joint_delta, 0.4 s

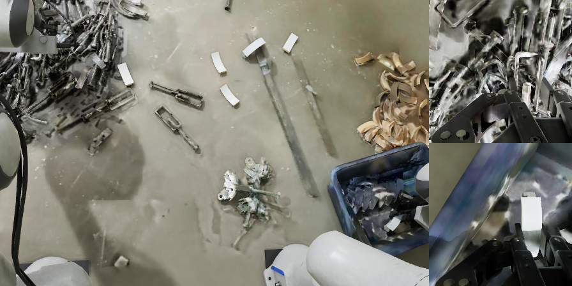R joints -39 -5 -26 -162 -14 145 -12, 129 -585 50, -18 15 -97, 65 76 0, 21. L joints 17 25 -12 -120 7 143 -2, 584 354 60, 0 0 -100, 0 100 0, 30. Camera 111 122 1046, 21 -20 -96, -5 -98 20

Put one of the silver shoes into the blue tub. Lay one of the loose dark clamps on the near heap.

R496466501500488469505513 L507487494500489488510512
